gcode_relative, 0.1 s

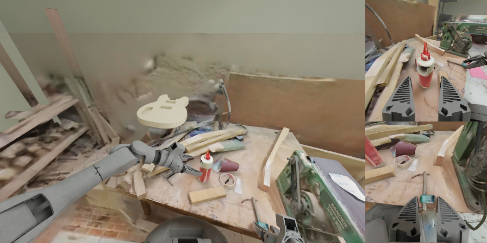R 133 -336 22, 61 -12 -79, -19 -98 0, 63. L 364 -48 146, 26 -78 -57, -95 -32 0, 99. Base. Camera -111 25 740, 84 0 -55, 0 -100 0

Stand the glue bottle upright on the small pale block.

T1 G91 G1 X1.5 Y1.1 Z3.0 A0.0 B-0.2 C0.0 S63.7
T2 G91 G1 X0.8 Y-2.0 Z1.1 A-0.3 B0.0 C0.0 S99.9
